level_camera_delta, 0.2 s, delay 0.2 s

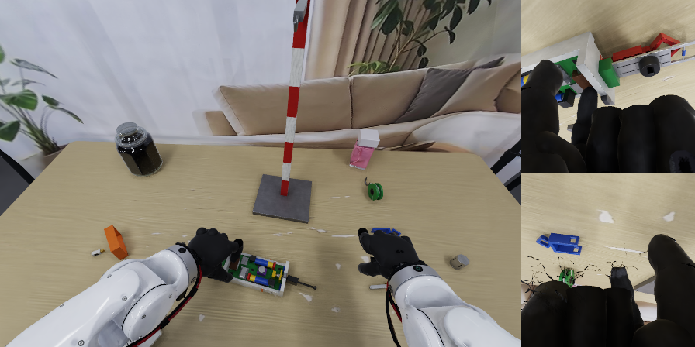R 242 545 230, -40 88 26, -41 8 -91, 35, tips 6 -125 206, 17 -162 196, -4 -128 129, 4 -129 100, 23 -132 101. L -80 568 219, 43 88 -22, 18 16 97, 30, tips -17 140 196, -4 172 188, -21 139 96, -6 135 87, 10 128 81. Camera 621, -1 74 68, 100 1 0

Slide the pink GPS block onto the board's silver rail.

R564494510502503493499 L501491501500500500499t500500500i500501500
